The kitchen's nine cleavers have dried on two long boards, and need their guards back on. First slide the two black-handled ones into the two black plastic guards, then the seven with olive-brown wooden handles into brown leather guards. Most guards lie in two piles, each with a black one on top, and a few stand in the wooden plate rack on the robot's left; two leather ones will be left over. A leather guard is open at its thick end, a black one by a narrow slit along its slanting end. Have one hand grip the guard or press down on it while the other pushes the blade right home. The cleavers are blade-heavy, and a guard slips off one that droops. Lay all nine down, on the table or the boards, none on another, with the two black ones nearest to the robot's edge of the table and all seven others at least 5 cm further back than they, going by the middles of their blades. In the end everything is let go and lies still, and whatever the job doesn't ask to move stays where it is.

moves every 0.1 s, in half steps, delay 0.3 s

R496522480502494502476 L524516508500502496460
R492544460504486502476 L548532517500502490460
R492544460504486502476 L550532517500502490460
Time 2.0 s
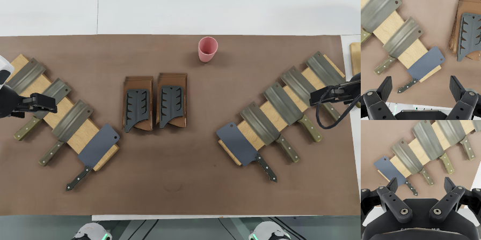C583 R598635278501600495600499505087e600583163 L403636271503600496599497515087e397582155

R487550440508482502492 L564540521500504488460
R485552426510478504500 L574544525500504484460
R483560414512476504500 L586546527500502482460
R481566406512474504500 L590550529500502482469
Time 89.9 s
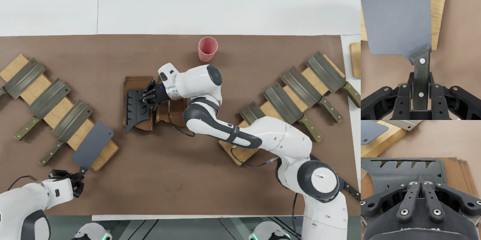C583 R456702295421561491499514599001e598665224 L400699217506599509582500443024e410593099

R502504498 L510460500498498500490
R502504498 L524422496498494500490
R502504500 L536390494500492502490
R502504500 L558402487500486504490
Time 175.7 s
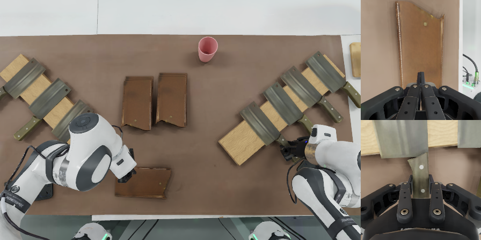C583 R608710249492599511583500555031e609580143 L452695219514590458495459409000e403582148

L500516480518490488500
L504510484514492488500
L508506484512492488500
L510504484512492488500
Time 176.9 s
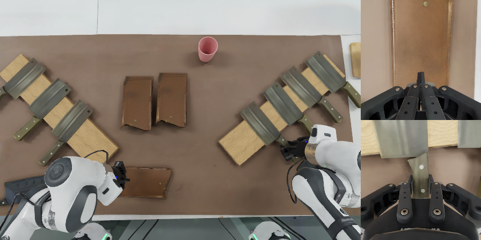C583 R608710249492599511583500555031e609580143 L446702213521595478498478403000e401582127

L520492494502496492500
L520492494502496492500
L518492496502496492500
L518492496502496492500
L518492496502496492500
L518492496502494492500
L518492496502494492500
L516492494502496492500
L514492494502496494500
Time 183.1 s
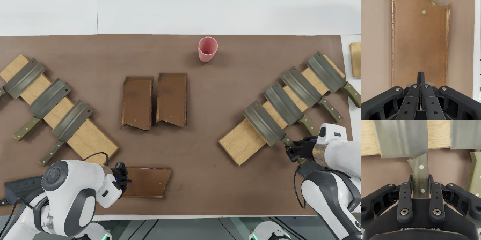C583 R606700247493599511581500558031e611581134 L449703211525594478498478403000e400582125

R423490445498460502490 L500524494
R423490443498458500490 L502524498
R427490447498460500490 L504524498
R425492443496460500490 L504528500
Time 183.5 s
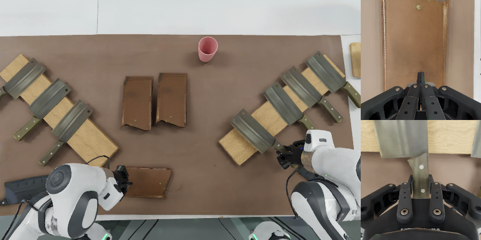C583 R595699241493599509571499570031e612582129 L448706209525594479498478402000e400582125

R421494441496458500490 L504530500
R427494445496460502490 L506528500
R423498445496458502490 L506528498
R421502443496458502490 L506524498
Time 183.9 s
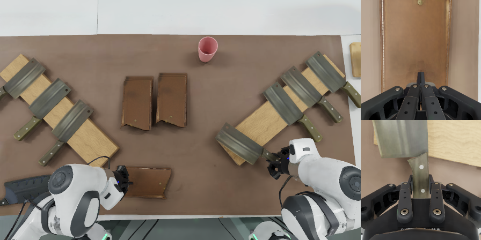C583 R585699234493599507559498580031e614583124 L448710209525595479498479402000e400582127

R423502445496460502490 L506522498
R421506443496460502490 L506518498
R417506441494458504490 L506518498
R425506447494462504490 L506518498
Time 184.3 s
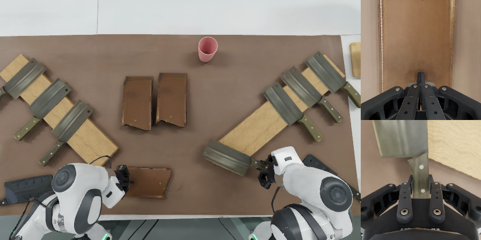C583 R575700227493600506544498590031e616584121 L448712209525594479498479402000e401582129

R421514445494462504490 L506518498
R423520447494464506490 L506516498
R437518457494472506490 L506516498
R446526469494478506490 L506516498
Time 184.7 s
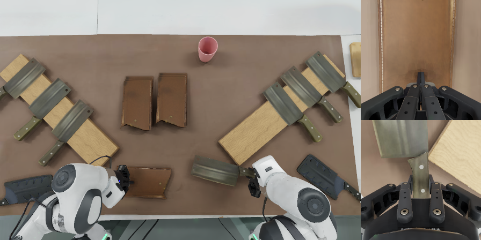C583 R565702220495600504527497596031e618584121 L448712209525594479498479402000e401582129

R452530479494482506490 L506516498
R456532485494484506490 L506516498
R456534491494488506490 L506516498
R456534495492492504490 L506516498
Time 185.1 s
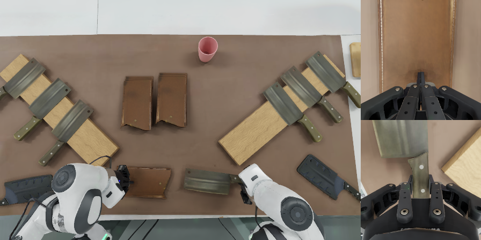C583 R558705214494600504515497599031e619584123 L448712209525594479498479402000e401582129

R458532499492492504490 L506516498
R460528500492494502490 L506516498
R466524502492494502490 L506516498
R466522502492496502490 L506516498
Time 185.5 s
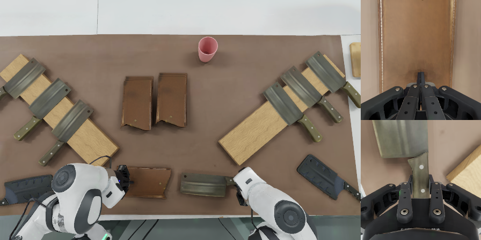C583 R555708213493600504513497599031e618584125 L448712209525594479498479402000e401582129

R464520504492496502490 L506516498
R462520504492498502490 L506516498
R464518504492498502490 L506516498
R468514506492498502490 L506516498
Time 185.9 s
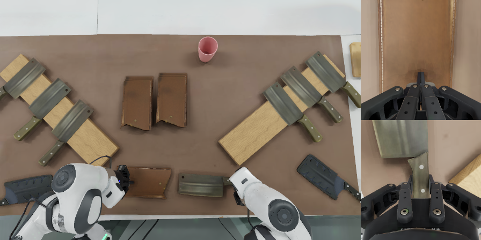C583 R553710212493600503512497599031e616583128 L448712209525594479498479402000e401582129

R470512506494498502490 L506516498
R472510506494498502490 L506516498
R474508504494498502490 L506516498
R476508504492500502490 L506516498
